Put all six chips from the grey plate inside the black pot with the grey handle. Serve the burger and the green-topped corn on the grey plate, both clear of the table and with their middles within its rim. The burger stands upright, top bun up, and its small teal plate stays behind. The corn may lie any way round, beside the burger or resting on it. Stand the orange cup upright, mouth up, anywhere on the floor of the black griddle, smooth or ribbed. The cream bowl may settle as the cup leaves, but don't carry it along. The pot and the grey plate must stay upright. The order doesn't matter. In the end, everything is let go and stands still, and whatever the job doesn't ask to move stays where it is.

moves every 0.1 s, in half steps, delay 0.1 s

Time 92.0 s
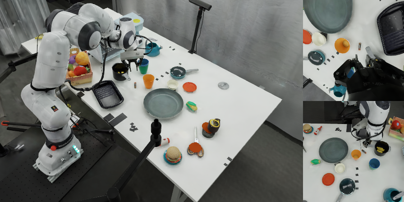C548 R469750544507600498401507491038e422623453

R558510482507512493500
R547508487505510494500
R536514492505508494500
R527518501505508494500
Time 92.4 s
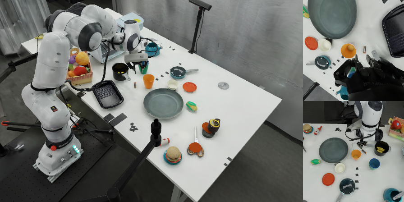C548 R477751539508600498400508498038e424623452

R522522504505506494500
R521524505505506494500
R520526508505504494500
R523528508505504494500
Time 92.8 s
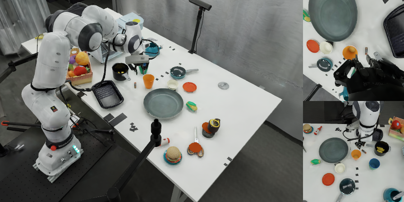C548 R479752538509600498400509501038e424623452

R523530508503504493500
R521528512503502493500
R518524515504502495500
R515518519505500494500
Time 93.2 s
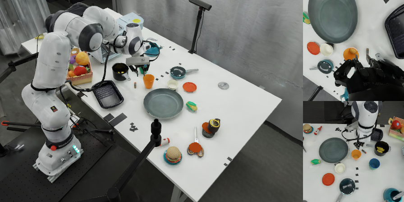C548 R480754536509600498400509503038e425623452

R514516520505500494500
R515514519504500495500
R514516517504500495500
R512514514
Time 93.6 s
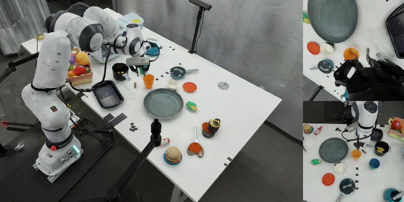C548 R481755537510599499401510503038e425624453

R509512513
R505506511
R504500509
R502496506
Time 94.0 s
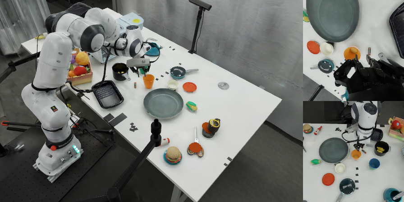C548 R482757538511599500401511503038e426625454

R501496502
hold
R499498496
R499500496
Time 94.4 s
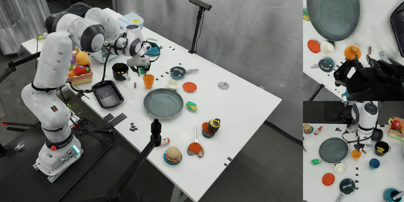C548 R482756539512599500401512503038e426625454

R499500496
R498500497
R498500497
R498500497
R498500497
R498500497
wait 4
R505522504
R510546508
R513566508
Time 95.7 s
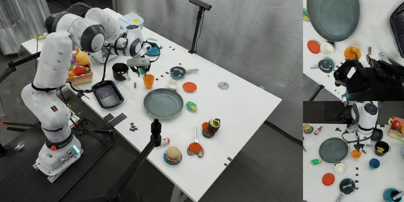C548 R482758538511599499401511503038e427626455

R515580511
R512558511
R509532509
R507510510
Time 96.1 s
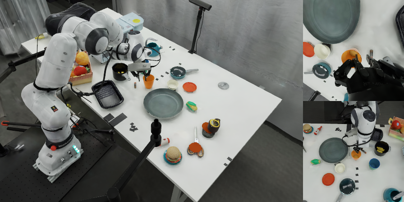C548 R482767537510599497401510503038e429630457

R507496510505500497500
R507494510505500497462
R507496510505500497462
R506496508505500497465
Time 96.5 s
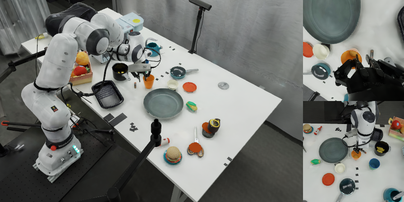C548 R482767537510599498401510503030e429631457

R506496508505500497475
R503498505502500496485
R501498502500500497494
hold
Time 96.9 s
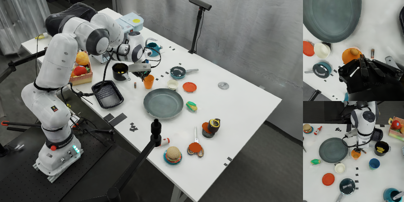C548 R483767538511599499401511503004e429631458

hold
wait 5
R496464498
R495428496
R469398483
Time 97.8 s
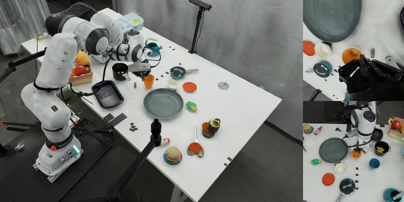C548 R484765539513599500401513503004e428629456

R439380465
R409402447
R394430435497500507496
R389458429497502507496
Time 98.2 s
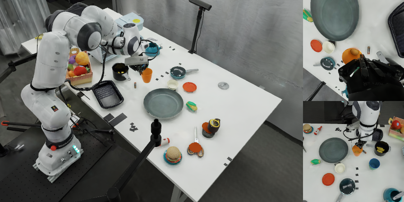C548 R477750537514599501401514502004e422621451

R417478444497502507496
R418488450
R419492454
R409494454
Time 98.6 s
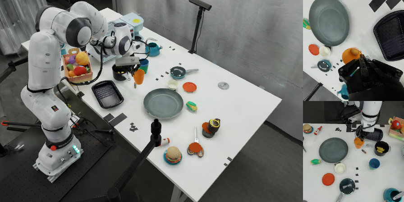C548 R466749529513599499401513502004e415614445

R427492466
R425488462
R421486460
R412488454
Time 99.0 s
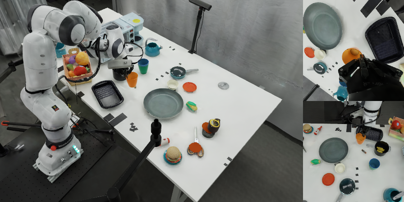C548 R455749523512599499401512502004e410610441

R430488466
R428486463
R425486462
R414486458
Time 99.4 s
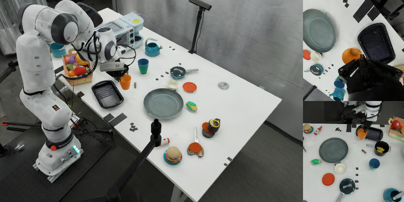C548 R446749518512599499401512502004e406607438

R431486468
R430492466
R428498463
R418508460
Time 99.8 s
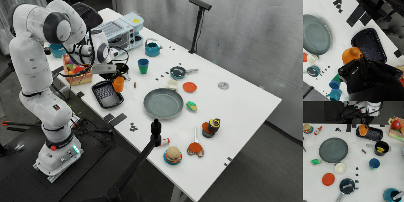C548 R436749513512599499401512502004e401605434

R423526463
R438538470
R456542479
R469542487
